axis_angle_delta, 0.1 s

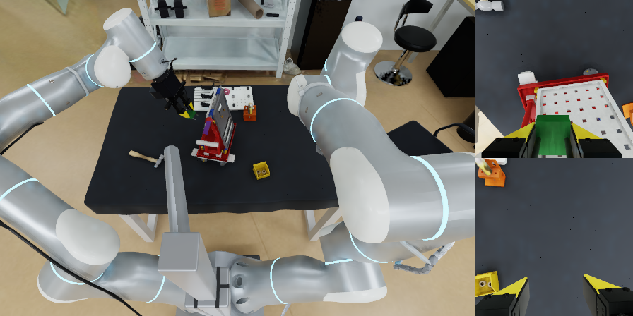R 519 -329 251, 17 3 -99, 19 -98 0, 48. L 569 137 229, -12 -43 -90, 94 -33 3, 30. Camera -115 -42 965, 55 -1 -84, 1 -100 2

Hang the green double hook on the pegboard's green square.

right position: 0.0 0.0 0.0; rotation: -0.98 -0.10 0.17 0.1; gripper: 4.8
left position: 1.7 -1.0 0.7; rotation: -0.17 0.08 0.98 5.6; gripper: 0.0
